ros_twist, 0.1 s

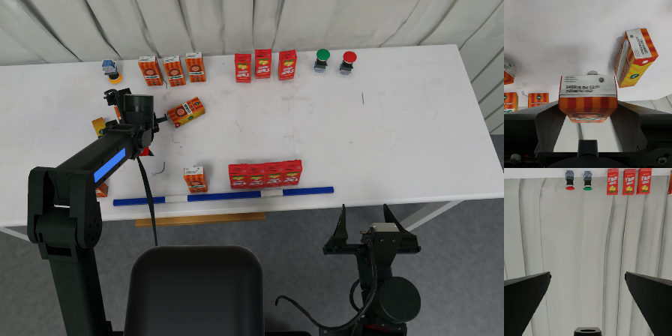R 253 -269 261, 100 -1 -8, 1 100 0, 79. L 554 272 93, 57 41 -71, -42 89 17, 47. Camera 61 -48 927, 39 -1 -92, -2 -100 0

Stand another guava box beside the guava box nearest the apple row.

right_twist: {linear: {x: 0.000, y: 0.000, z: 0.000}, angular: {x: 0.00, y: 0.00, z: 0.00}}
right_gripper: {position: 0.080}
left_twist: {linear: {x: -0.094, y: -0.044, z: 0.042}, angular: {x: 0.16, y: 0.18, z: -0.74}}
left_gripper: {position: 0.030}
